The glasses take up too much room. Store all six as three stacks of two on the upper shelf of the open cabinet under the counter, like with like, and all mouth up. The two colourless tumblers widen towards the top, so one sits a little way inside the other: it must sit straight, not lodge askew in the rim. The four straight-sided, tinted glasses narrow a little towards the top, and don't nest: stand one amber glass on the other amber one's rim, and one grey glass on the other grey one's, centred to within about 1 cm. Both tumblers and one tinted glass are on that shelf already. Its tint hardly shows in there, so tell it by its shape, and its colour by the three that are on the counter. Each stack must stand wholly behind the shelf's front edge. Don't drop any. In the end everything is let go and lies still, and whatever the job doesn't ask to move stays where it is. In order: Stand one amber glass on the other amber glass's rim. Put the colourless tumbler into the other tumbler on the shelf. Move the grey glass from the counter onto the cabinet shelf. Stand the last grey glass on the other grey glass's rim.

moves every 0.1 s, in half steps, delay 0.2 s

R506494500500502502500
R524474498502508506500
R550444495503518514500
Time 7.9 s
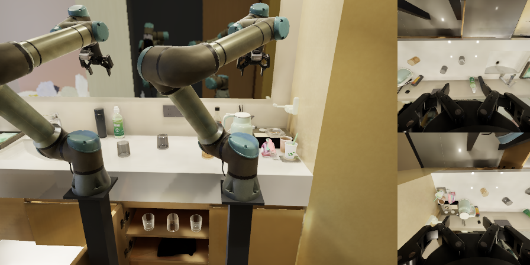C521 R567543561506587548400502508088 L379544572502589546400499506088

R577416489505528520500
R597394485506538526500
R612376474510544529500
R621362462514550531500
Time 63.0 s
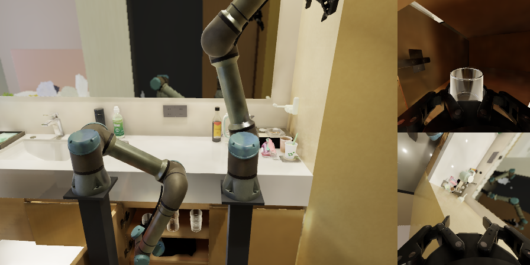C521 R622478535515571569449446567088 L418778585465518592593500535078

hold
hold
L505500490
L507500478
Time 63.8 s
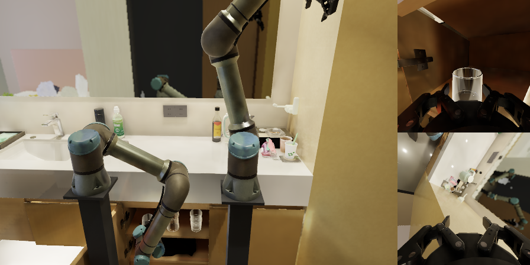C521 R622478535515571569449446567088 L419779580465518592593500536088

L516498467
L516498471
L514498471
L514500473
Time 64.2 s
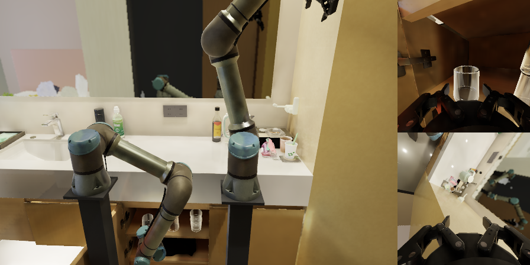C521 R622478535515571569449446567088 L421778575465518592593500536088

L514500469
L516500471
L516496469
L514494473
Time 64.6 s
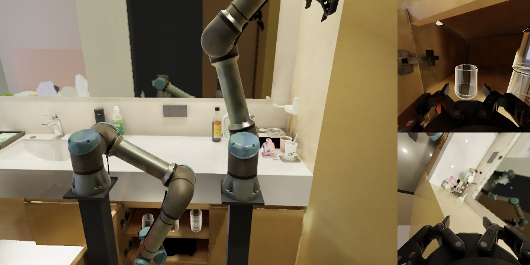C521 R622478535515571569449446567088 L423778570465518592593500536088

L511494481
L511492483
L511488479
L514482473
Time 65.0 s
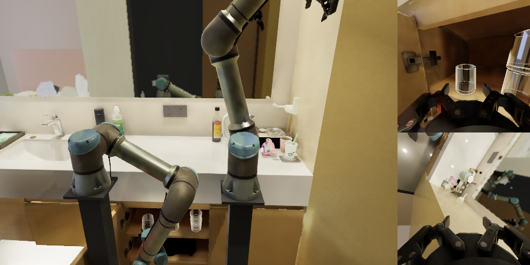C521 R622478535515571569449446567088 L425778566465518592593500536088

L512482475
L514482475
L512482475
L514482475
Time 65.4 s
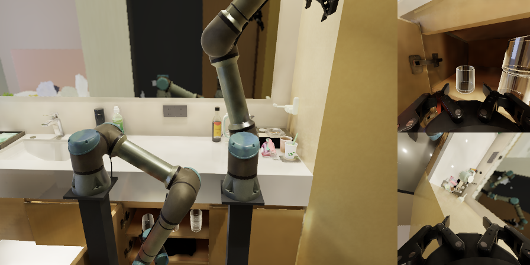C521 R622478535515571569449446567088 L426775562465518592593500536088

L512482475
L511488485
L507494492
hold
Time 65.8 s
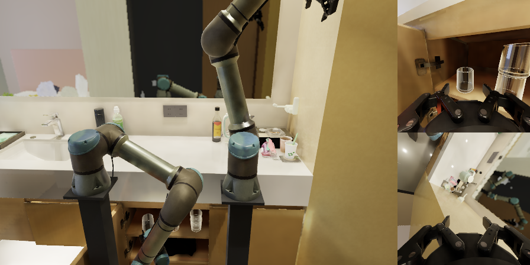C521 R622478535515571569449446567088 L428772558465518592593500535088

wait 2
L508494497
L527478488
L556454478500498500500
L583426465
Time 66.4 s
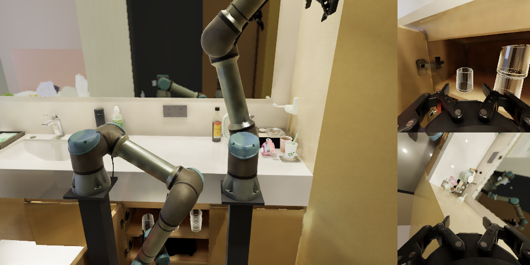C521 R622478535515571569449446567088 L430770557465518592593500535088

L601400457500494500500
L610372449
L614348446500494500500
L608326443500494500500
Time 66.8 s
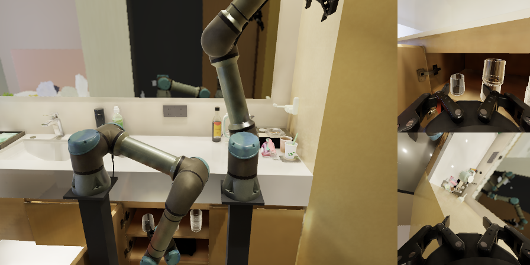C521 R622478535515571569449446567088 L446754550462517591592500538088

L598310443500492498500
L582296445500492498500
L562290450500494498500
L541292459500494500500
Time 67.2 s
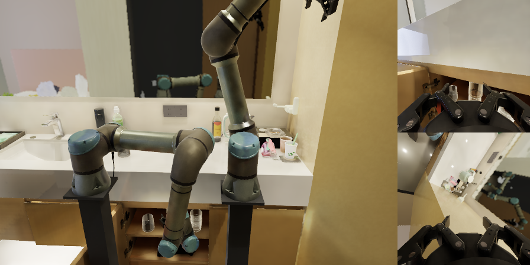C521 R622478535515571569449446567088 L462725541459517590591500541088

L520300465500494500500
L506312472500492500500
L492330477500494500500
L483354485500494498500
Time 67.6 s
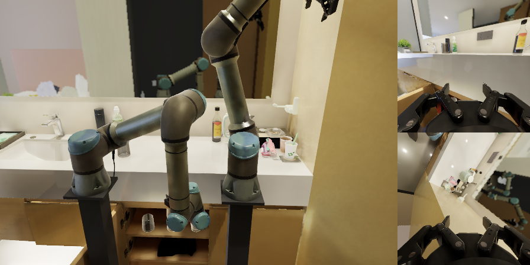C521 R622478535515571569449446567088 L469684534455517588589500545088

L479382491
L480414495
L488448495
L494478498
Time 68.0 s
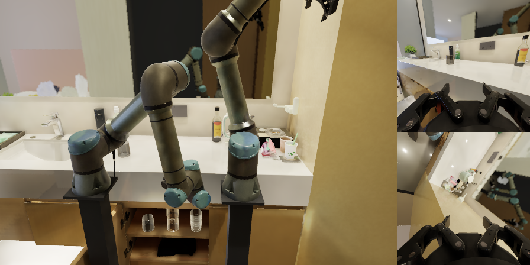C521 R622478535515571569449446567088 L466661532453517587588500548088

L500494498
hold
hold
hold
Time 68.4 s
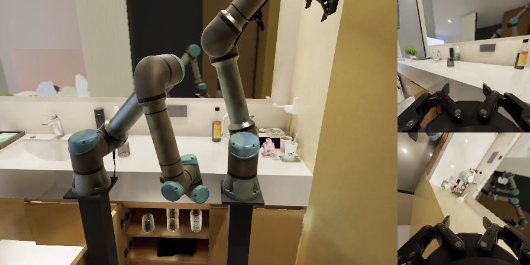C521 R622478535515571569449446567088 L465658531453517587588500548088

L498500506500496500500
L492500528500492500500
L482502563498484500500
L469502596498476500500
L452504623498468500500
L430504644500464500500
L407504658500460502500
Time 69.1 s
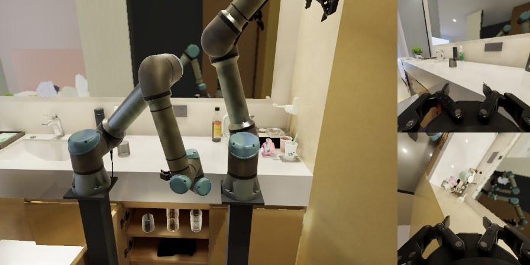C521 R622478535515571569449446567088 L460658546442518579581500559088

L385502665500458502500
L363500663500456502500
L343498654500456500500
L332498637500458500500
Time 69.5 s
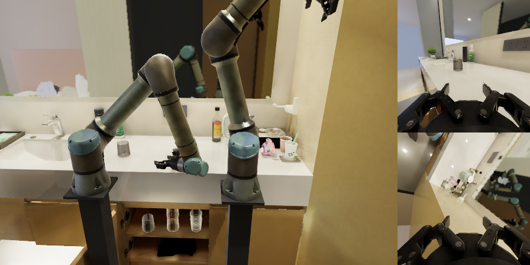C521 R622478535515571569449446567088 L444659571426518564565500576088

L328498617500460500500
L335498595500464502500
L355498572500470502500
L384498550500478502500
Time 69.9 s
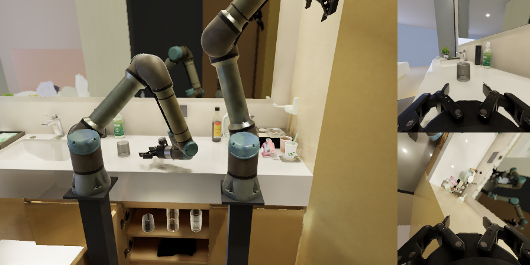C521 R622478535515571569449446567088 L411658597410518540541500591088

L426500529500488500500
L467502512
L492502503
hold
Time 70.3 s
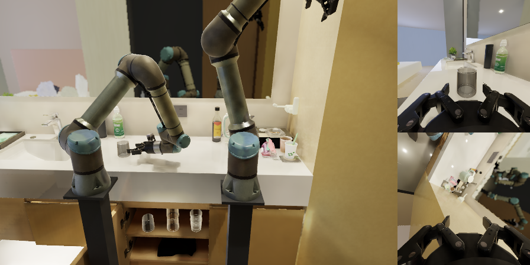C521 R622478535515571569449446567088 L395657604407518531532500595088

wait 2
L490504505
L483508511
L475510514
L475510512
L473510512
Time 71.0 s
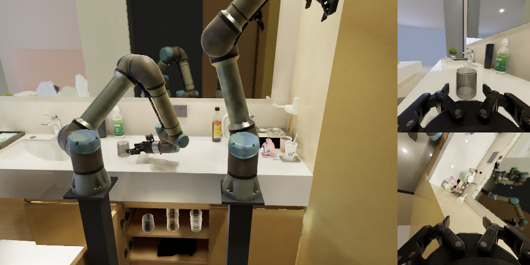C521 R622478535515571569449446567088 L393658605407518531532500595088

L473510512
L473510512
L473508510
L471508508
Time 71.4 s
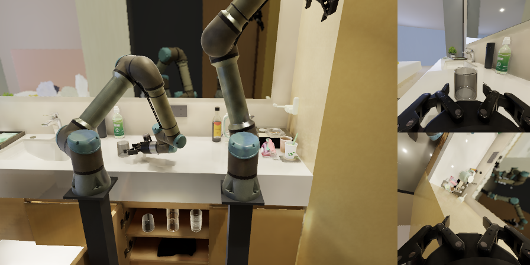C521 R622478535515571569449446567088 L389660607407518531532500595088

L471508508
L471508508
L473508508
L482506505
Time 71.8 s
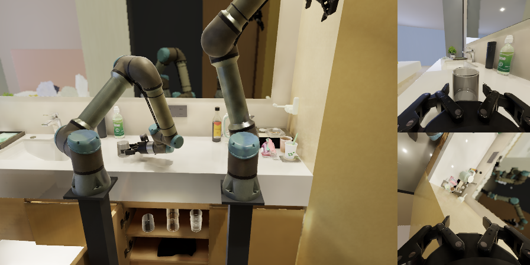C521 R622478535515571569449446567088 L385661609407518531532500595088

L482506505
L482504505
L480504505
L490504501500500502462
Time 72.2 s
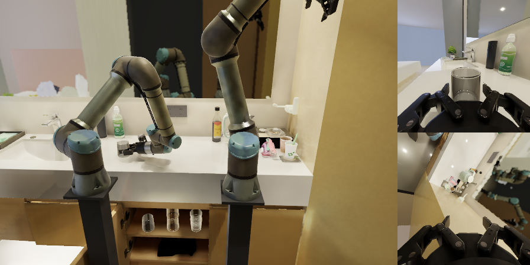C521 R622478535515571569449446567088 L381661610407518531532500595088

L496502500500498502462
L498502500500498500463
L498502500500500500476
L498502500500500500476
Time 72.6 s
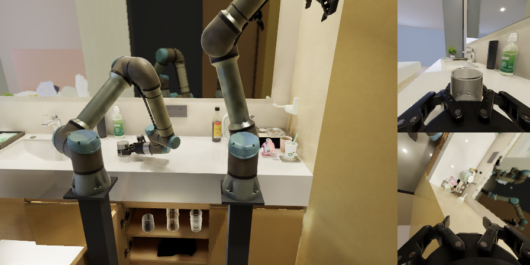C521 R622478535515571569449446567088 L380662610406517531531500595075

L498502498500500500476
L502490498
L504480496
L508470499
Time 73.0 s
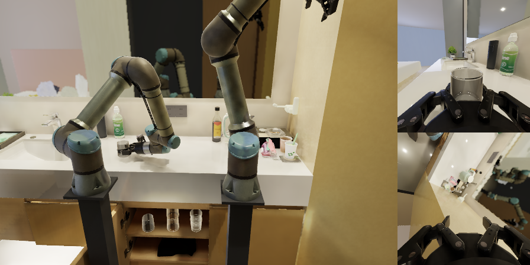C521 R622478535515571569449446567088 L379662610407517531532500595075

L510468499
L508468499
L508468497
L506480498
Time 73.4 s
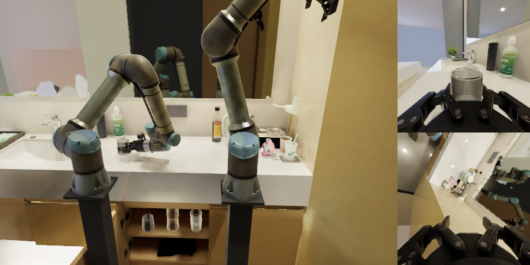C521 R622478535515571569449446567088 L380657610407517531531500595075

L504490500
hold
hold
hold
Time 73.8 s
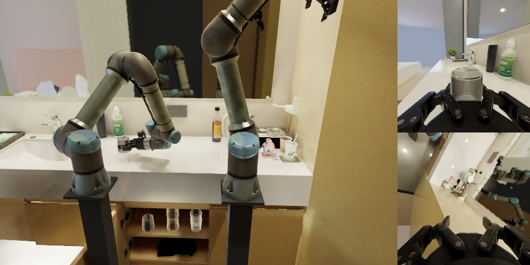C521 R622478535515571569449446567088 L381654610407517531531500595075

hold
L512498497
L541500489500506500490
L584502474500512498490
L623504454498520498490
L653504434498524498490
L668502411498528500490
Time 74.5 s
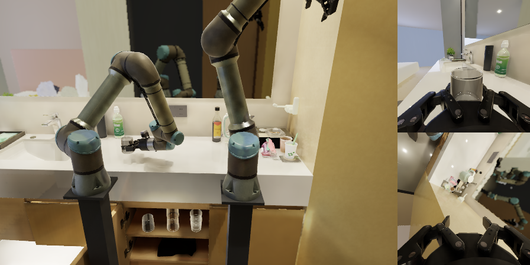C521 R622478535515571569449446567088 L393654606409518537537500593075

L676500390500530498490
L671498371500532498490
L660498356500534500490
L641496349500534502490
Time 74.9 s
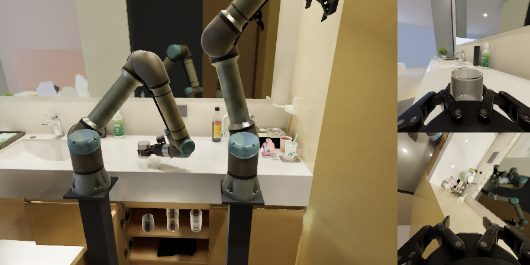C521 R622478535515571569449446567088 L424655588417519553554500584075

L621494346500532502490
L596492352502530500490
L573490365502526500490
L554492385502522500490
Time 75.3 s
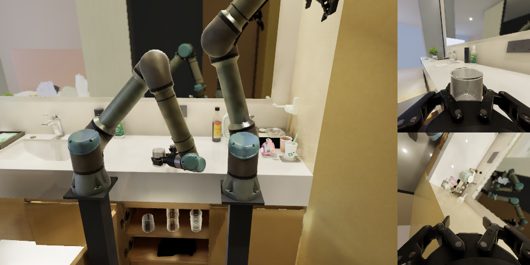C521 R622478535515571569449446567088 L447654561429519568570501572075

L534492414502516502490
L520496447502512500490
L506496476
L502498494
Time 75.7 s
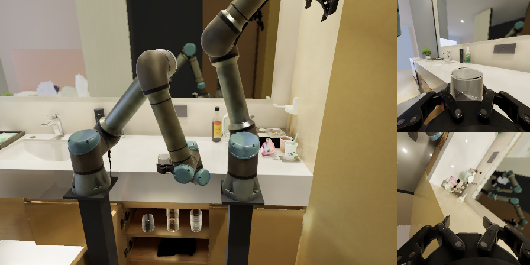C521 R622478535515571569449446567088 L455653544438517576578500563075

L500500498
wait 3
L502508500
L508528497500502500490
L517562493500504502490
L523596490500508502490
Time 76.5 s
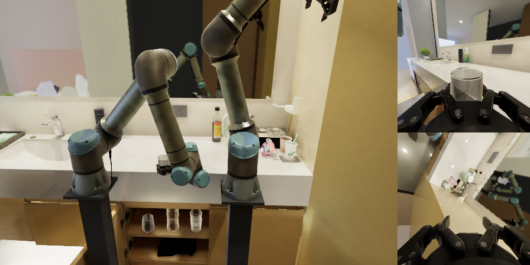C521 R622478535515571569449446567088 L455653543439517577578500562075

L525626488500510502490
L519650487500514500490
L509672489500514500490
L495688492500516500490
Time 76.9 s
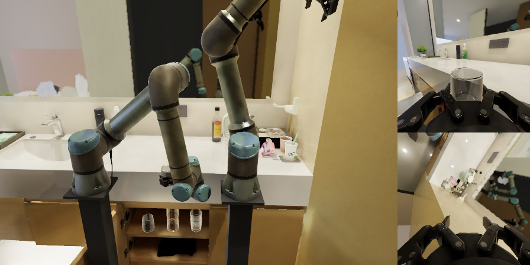C521 R622478535515571569449446567088 L460674540443517580582500558075

L478696497500516500490
L462698503500518502490
L443694510500518502490
L431682517500516502490
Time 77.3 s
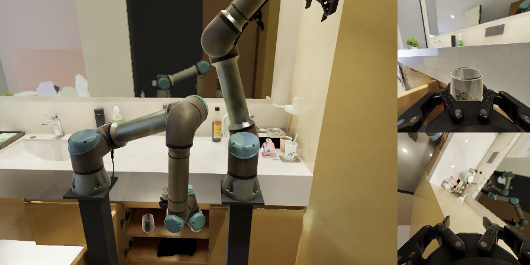C521 R622478535515571569449446567088 L457709539451518586587499549075

L418664525500516500490
L416644530500514500490
L415620534500512500490
L426596533500510502490
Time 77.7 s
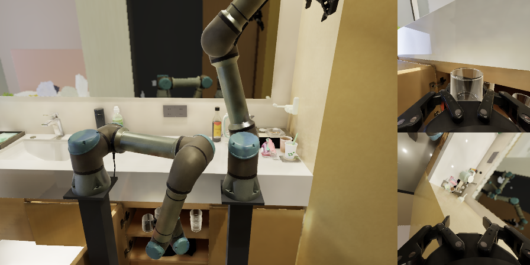C521 R622478535515571569449446567088 L444739543460518590591500540075

L440568528500508502490
L463542518
L483518507
L496506502
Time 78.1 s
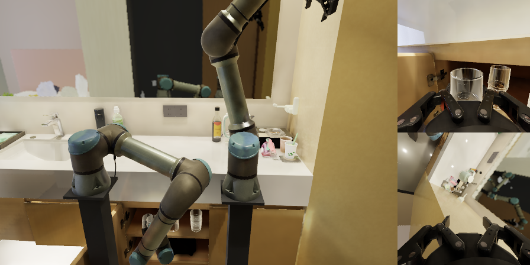C521 R622478535515571569449446567088 L432753548465518592593500536075

hold
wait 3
L495500512
L491500521
L488498531
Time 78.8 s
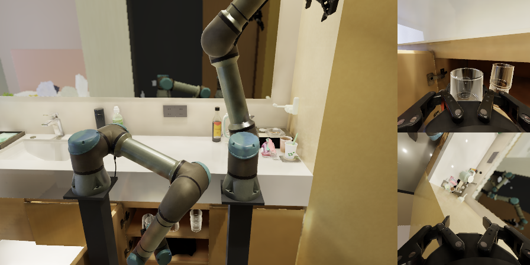C521 R622478535515571569449446567088 L432754548465518592593500536075

L486498531
L488498531
L488500529
L488498529
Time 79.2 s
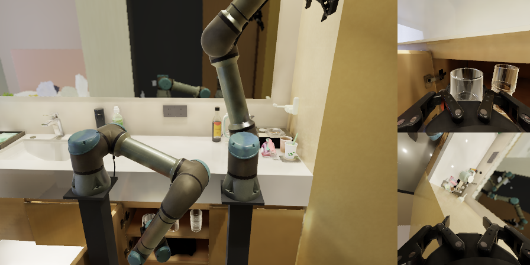C521 R622478535515571569449446567088 L430754553465518592593500536075

L488498529
L486498531
L488500531
L486500531
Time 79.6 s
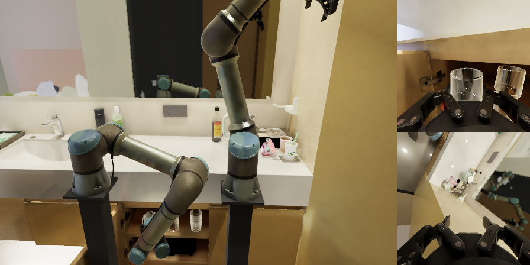C521 R622478535515571569449446567088 L428754559465518592593500536075

L488498529
L488498529
L488498531
L486500533
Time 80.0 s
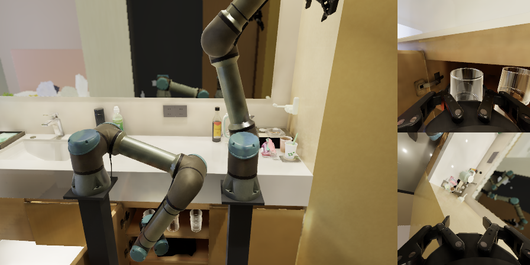C521 R622478535515571569449446567088 L426754564465518592593500536075

L486500529
L488500527
L490500527
L490500529
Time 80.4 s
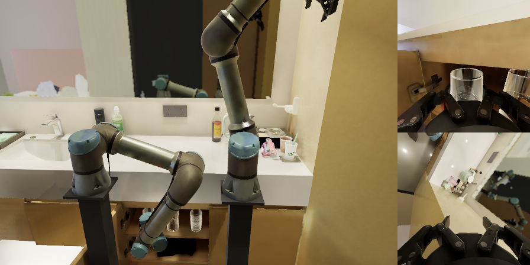C521 R622478535515571569449446567088 L424754569465518592593500536075

L488498529
L488498529
L488498531
L488500531
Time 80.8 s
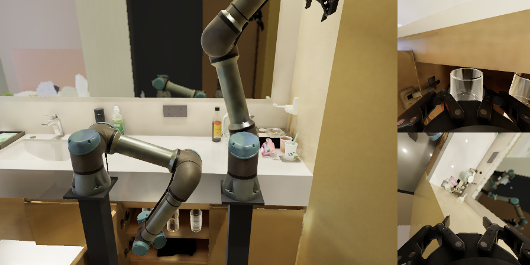C521 R622478535515571569449446567088 L422754575465518592593500536075

L490500529
L488500529
L488500529
L490502525
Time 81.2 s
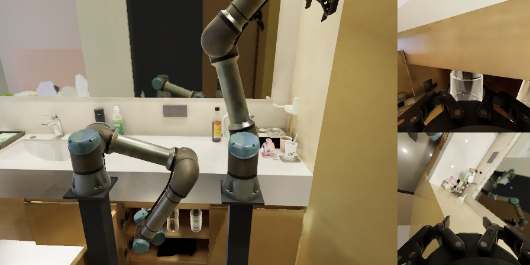C521 R622478535515571569449446567088 L420754579465518592593500536075

L493506520
L495508510
L498510504
L500506500500500500514
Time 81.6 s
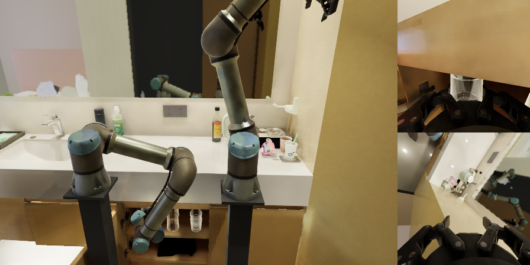C521 R622478535515571569449446567088 L419755584465518592593500536075

L500504500500500500514
L500500500500500500514
L500500500500500500510
hold
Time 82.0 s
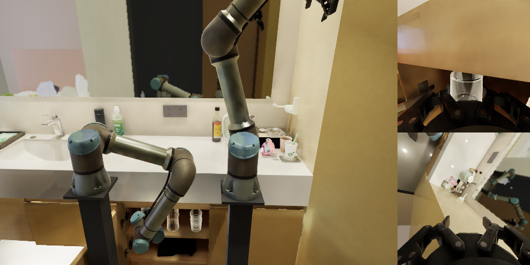C521 R622478535515571569449446567088 L419755584465518592593500536088

hold
L505500490
L509500479
L514500469
L512500471
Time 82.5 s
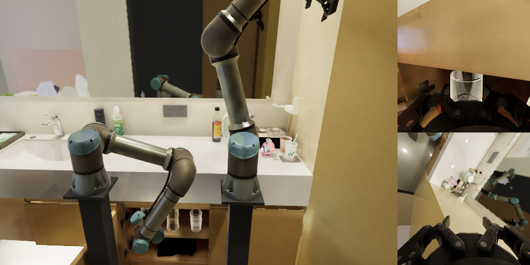C521 R622478535515571569449446567088 L419756583465518592593501536088

L512498473
L512498471
L514498469
L514500469
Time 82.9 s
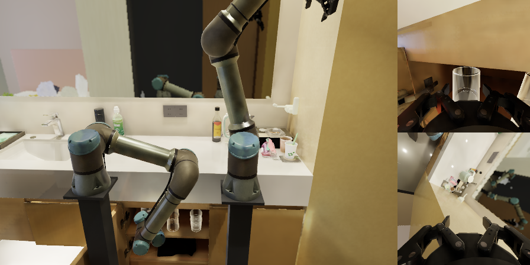C521 R622478535515571569449446567088 L421756577465518592593501536088

L514500469
L512498475
L512498475
L512498475
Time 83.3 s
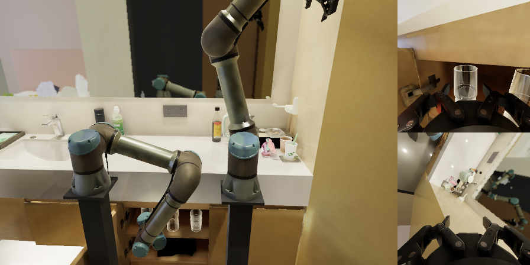C521 R622478535515571569449446567088 L423756572465518592593501536088

L514496471
L512494473
L509494483
L509490483
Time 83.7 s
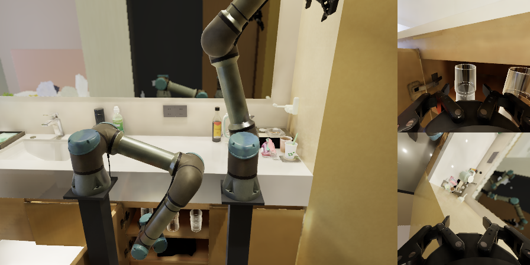C521 R622478535515571569449446567088 L425755567465518592593501536088

L509486481
L512482475
L512482475
L512480475
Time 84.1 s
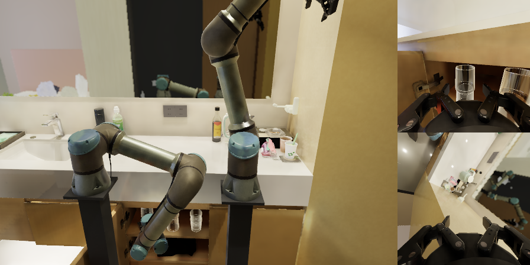C521 R622478535515571569449446567088 L426754564465518592593501536088

L510482477
L510482477
L510482477
L509488485
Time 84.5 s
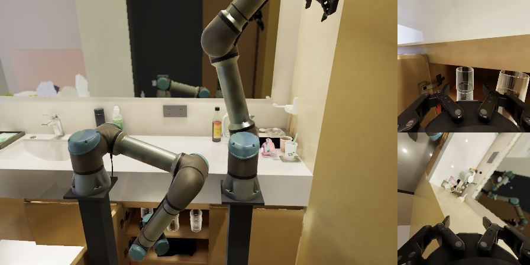C521 R622478535515571569449446567088 L428750560465518592593501536088

L505494492
hold
hold
hold
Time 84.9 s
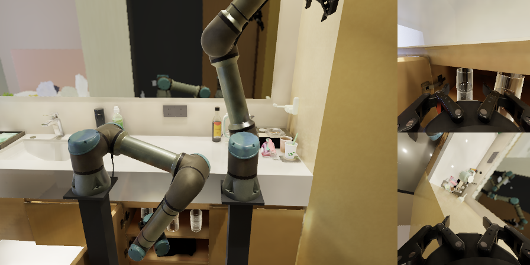C521 R622478535515571569449446567088 L429749557465518592593501536088

hold
hold
hold
hold
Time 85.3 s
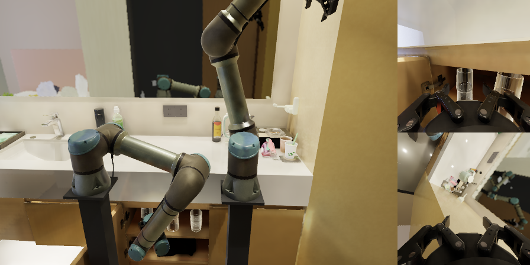C521 R622478535515571569449446567088 L429749557465518592593500536088

hold
hold
hold
hold
